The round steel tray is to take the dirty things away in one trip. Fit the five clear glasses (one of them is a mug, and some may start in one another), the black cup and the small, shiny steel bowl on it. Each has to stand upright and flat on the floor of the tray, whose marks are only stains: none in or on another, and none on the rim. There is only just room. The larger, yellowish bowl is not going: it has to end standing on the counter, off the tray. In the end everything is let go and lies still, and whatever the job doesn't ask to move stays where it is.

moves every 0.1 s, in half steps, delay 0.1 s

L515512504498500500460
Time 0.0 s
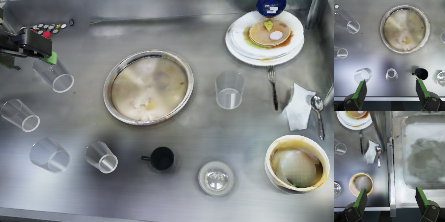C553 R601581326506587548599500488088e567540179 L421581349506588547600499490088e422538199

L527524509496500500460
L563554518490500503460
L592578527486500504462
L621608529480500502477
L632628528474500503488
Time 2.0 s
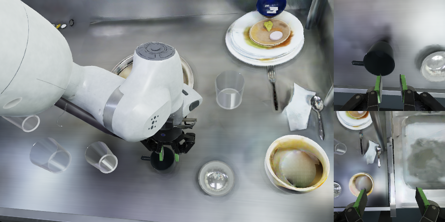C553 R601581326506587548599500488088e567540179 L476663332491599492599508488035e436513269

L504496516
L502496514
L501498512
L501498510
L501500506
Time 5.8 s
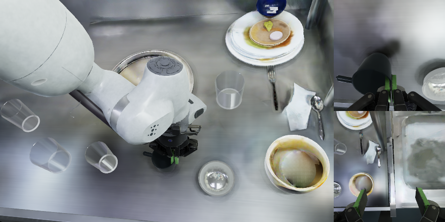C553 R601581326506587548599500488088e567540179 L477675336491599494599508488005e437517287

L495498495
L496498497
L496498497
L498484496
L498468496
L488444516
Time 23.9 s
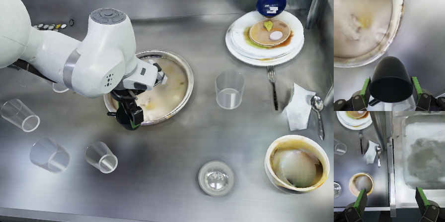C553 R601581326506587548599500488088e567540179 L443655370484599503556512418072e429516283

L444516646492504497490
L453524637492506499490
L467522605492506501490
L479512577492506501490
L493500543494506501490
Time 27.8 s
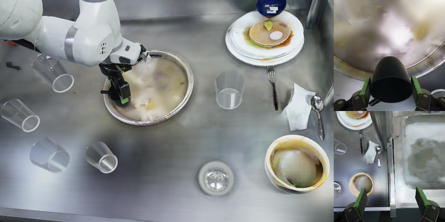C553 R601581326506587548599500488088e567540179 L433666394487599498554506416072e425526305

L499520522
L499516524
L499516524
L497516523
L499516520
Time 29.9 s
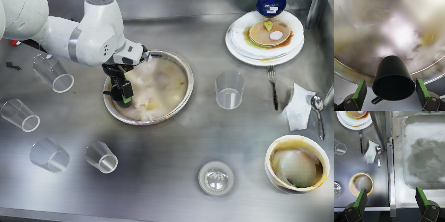C553 R601581326506587548599500488088e567540179 L433667398484599500554508416088e425528308

L505424477
L512422468
L537442443495502491500
L563462422492504487500
L592494394490508483460
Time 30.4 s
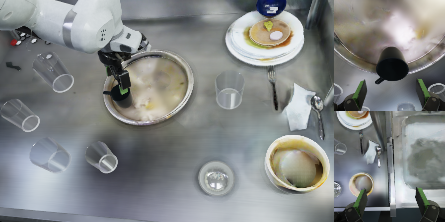C553 R601581326506587548599500488088e567540179 L436655395484599500554509417088e427523300

L611516375488510481460
L624530366485512480460
L629536367487512477462
L629536371489512475477
L626534376489512475488
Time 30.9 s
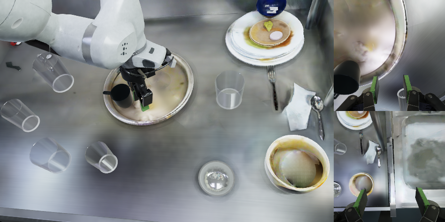C553 R601581326506587548599500488088e567540179 L460660372494599491550496413039e431519293

L624534378489512475500
L622532380489512475500
L622532382489512475500
L623532384491512477500
L610530398491510479500
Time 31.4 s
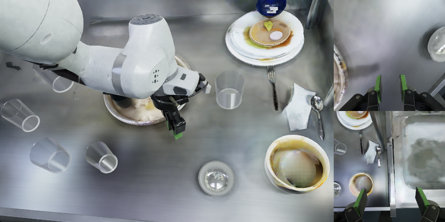C553 R601581326506587548599500488088e567540179 L484667349505598482542482411035e435519291

L600530409492508481500
L576528434494506483500
L559526454494504485500
L537522475497502488500
L523516489497502490500
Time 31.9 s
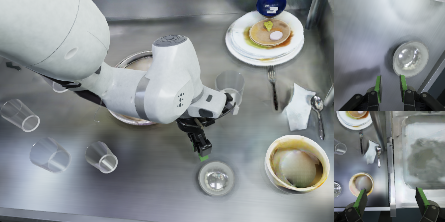C553 R601581326506587548599500488088e567540179 L498670335510597479537476410035e439519290

L514512498499500490500
L512510501499500492500
L512508501499500492500
L512508501499500492500
L510508499499500492500
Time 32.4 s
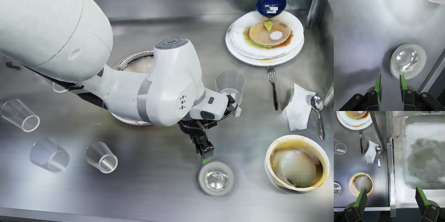C553 R601581326506587548599500488088e567540179 L499671335512597478537475410035e439520291

L508506499
L504504498
hold
hold
hold
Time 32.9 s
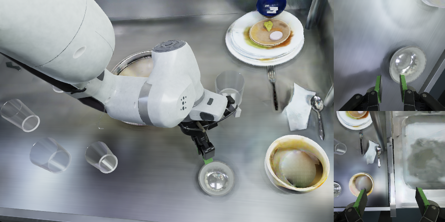C553 R601581326506587548599500488088e567540179 L500672335514596478536474410035e439520293

hold
hold
L496498502
L496498502
L496498502
L496498502
L496498502
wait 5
L501506496
L503512494
L507526489
L508540487
L512550486
L516558484
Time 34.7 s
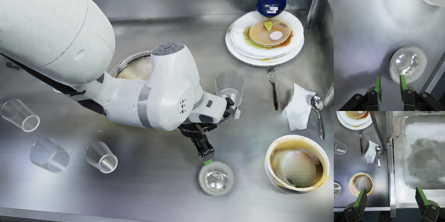C553 R601581326506587548599500488088e567540179 L500674334515597479536475410035e440521294

L515556488
L511552491
L508538497
L506528499
L506518503
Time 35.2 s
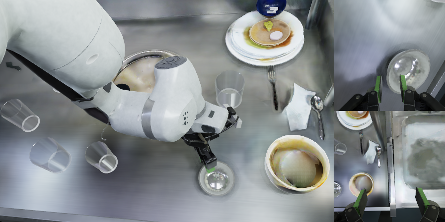C553 R601581326506587548599500488088e567540179 L501680331516596478535473410035e441524299

L507514505
L507514505
L507514505
L508512503
L508510503
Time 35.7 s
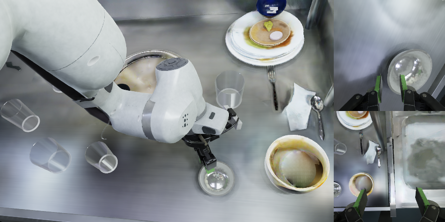C553 R601581326506587548599500488088e567540179 L501681332514597478535475410035e441525300

L506508503
L502504504
hold
hold
hold
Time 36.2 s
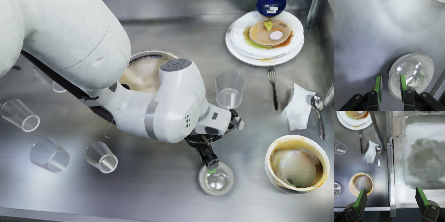C553 R601581326506587548599500488088e567540179 L502682332514596478536474410035e442526302

hold
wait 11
L498496498500500502465
L498496498500500502465
L498496498500500500466
L500496498500500500480
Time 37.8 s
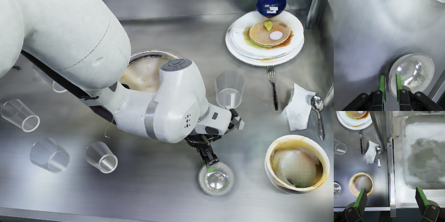C553 R601581326506587548599500488088e567540179 L502682332514597478536474410007e442526302

L500498498500500500493
L498498498500500500493
L498498498500500500493
hold
L498500496
L498500496
L498500496
L498484498
L498470498
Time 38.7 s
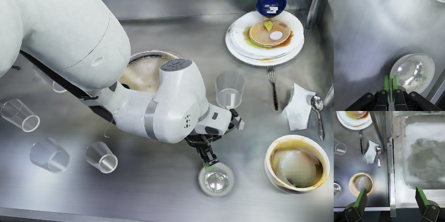C553 R601581326506587548599500488088e567540179 L502682332514597478536475410007e442525300

L490446517
L480428537
L464426581
L454430617
L450448647
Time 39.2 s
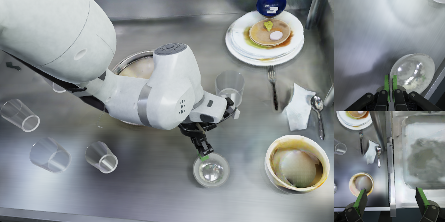C553 R601581326506587548599500488088e567540179 L496671340512597480538476410007e438521295

L448466666497502494493
L447484674496504497493
L449498676496506497493
L454510677493506495493
L456518681493506495493
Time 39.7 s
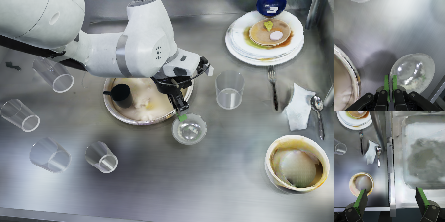C553 R601581326506587548599500488088e567540179 L483661369512597481539478411007e433523299

L454520681493506495493
L452520683493506495493
L456522667495506495493
L461524652496506497493
L472528618496508497493
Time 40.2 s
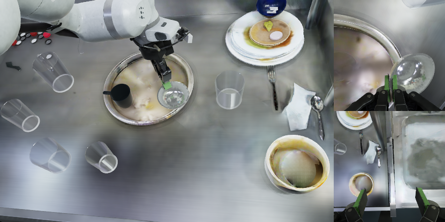C553 R601581326506587548599500488088e567540179 L473658397513597480539476411007e430532312

L479530593496508497493
L490532564496508499493
L495532541496508499493
L497532527498508498493
L499532520498506498493
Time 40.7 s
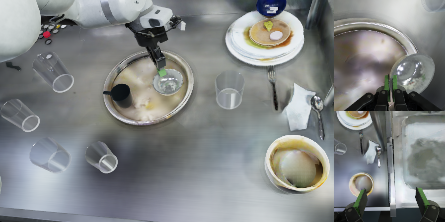C553 R601581326506587548599500488088e567540179 L471658407514597479539475411007e429538319

L498530518498506498493
L498530518498506498493
L498528516498506500493
L498524514
L501514508
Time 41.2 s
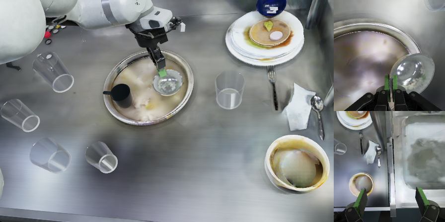C553 R601581326506587548599500488088e567540179 L470661408514597478537474411007e429541321

L502504504
L502496500
L502492498
L500492496
L497494494
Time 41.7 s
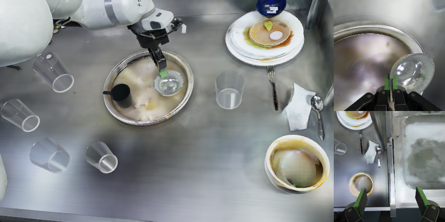C553 R601581326506587548599500488088e567540179 L471663409514597478536474410007e429543323

L495496495
L495496495
L497496494
L497496494
L497496494
L497498494
L499500494
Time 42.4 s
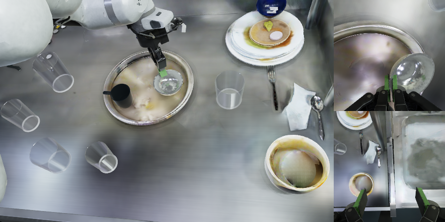C553 R601581326506587548599500488088e567540179 L471662410514597478536474410007e429542323

L499500494
L499502494
hold
hold
hold
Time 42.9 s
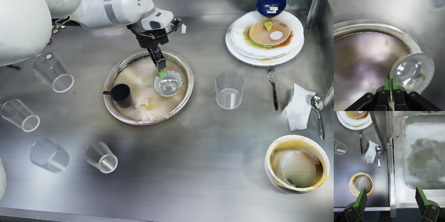C553 R601581326506587548599500488088e567540179 L470662408513597477536474410007e429542322

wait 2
L500508504
L503516506
L503530508
L503542510
L505554511
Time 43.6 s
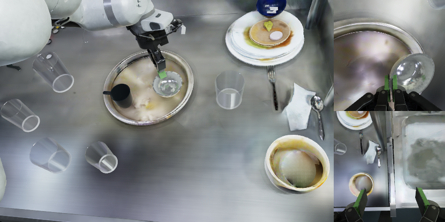C553 R601581326506587548599500488088e567540179 L470663408513597478536474410007e429542323

L508564515
L508560515
L508554517
L508538517
L508524519
